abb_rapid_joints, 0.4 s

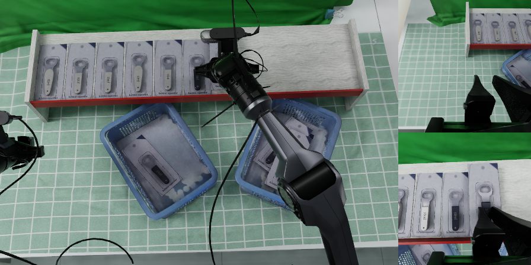R joints 30 134 -128 -16 64 32, 521 -59 143, 49 -1 -87, 1 -100 1, 20. L joints 26 75 -57 -22 46 36, 321 387 198, 55 0 -83, 0 -100 1, 33. Camera 28 11 1024, 35 -1 -94, -2 -100 0
T_ROB_R: MoveAbsJ [30.4,133.9,-128.1,-16.4,64.2,32.4], vmax, fine, tool0;
T_ROB_R: g_MoveTo 19.8;
T_ROB_L: MoveAbsJ [26.0,74.7,-56.8,-21.8,46.2,36.0], vmax, fine, tool0;
T_ROB_L: g_MoveTo 33.3;

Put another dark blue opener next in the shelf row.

T_ROB_R: MoveAbsJ [30.2,134.2,-127.8,-16.0,63.6,32.1], vmax, fine, tool0;
T_ROB_R: g_MoveTo 14.1;
T_ROB_L: g_MoveTo 33.9;
